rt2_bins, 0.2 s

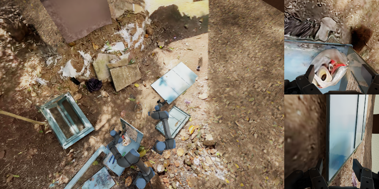R 266 -1052 51, -24 -84 -49, -16 -46 87, 60. L 596 -80 262, -11 -10 -99, 9 -99 9, 87. Camera 129 15 2518, 22 -35 -91, -85 -53 0

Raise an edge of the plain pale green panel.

0 127 128 129 125 132 125 79 128 128 128 128 128 128 0
